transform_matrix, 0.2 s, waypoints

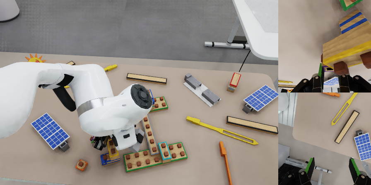R 407 -487 262, 0 0 -100, 95 31 0, 80. L 348 155 46, 8 49 -87, -99 15 0, 31. Camera 7 -29 738, 63 5 -77, 8 -100 0
right matrix: -0.311 0.950 0.001 0.407 0.950 0.311 0.002 -0.487 0.002 0.001 -1.000 0.262; gripper: 0.080
left matrix: -0.135 -0.988 0.075 0.348 -0.861 0.155 0.485 0.155 -0.491 0.001 -0.871 0.046; gripper: 0.031

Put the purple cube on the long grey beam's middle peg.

right matrix: -0.311 0.950 0.000 0.408 0.950 0.311 0.002 -0.487 0.002 0.000 -1.000 0.262; gripper: 0.081
left matrix: -0.136 -0.988 0.076 0.348 -0.861 0.155 0.485 0.155 -0.491 0.001 -0.871 0.055; gripper: 0.000
